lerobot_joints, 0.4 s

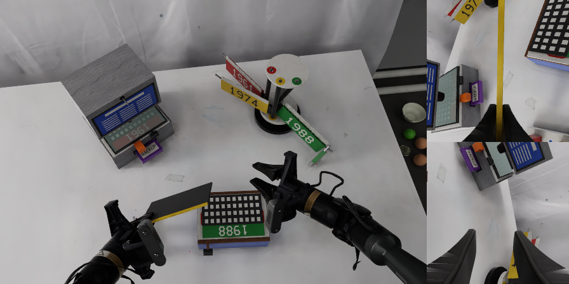R joints 16 79 -29 -58 -33 -17, 314 -110 191, 67 64 -36, 58 -15 80, 33. L joints -40 54 -33 22 23 25, 233 131 214, 70 -39 -60, -71 -28 -64, 4. Camera 3 7 944, 47 -3 -88, -11 -99 -2
{"right_j1.pos": 15.6, "right_j2.pos": 78.5, "right_j3.pos": -28.8, "right_j4.pos": -57.7, "right_j5.pos": -32.7, "right_j6.pos": -17.5, "right_grip.pos": 33, "left_j1.pos": -39.8, "left_j2.pos": 53.9, "left_j3.pos": -32.7, "left_j4.pos": 21.6, "left_j5.pos": 23.2, "left_j6.pos": 24.9, "left_grip.pos": 4}

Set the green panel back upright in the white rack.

{"right_j1.pos": 12.8, "right_j2.pos": 84.9, "right_j3.pos": -36.2, "right_j4.pos": -27.7, "right_j5.pos": -10.7, "right_j6.pos": -39.8, "right_grip.pos": 34, "left_j1.pos": -32.3, "left_j2.pos": 41.0, "left_j3.pos": -31.0, "left_j4.pos": 3.5, "left_j5.pos": 19.4, "left_j6.pos": 11.4, "left_grip.pos": 0}
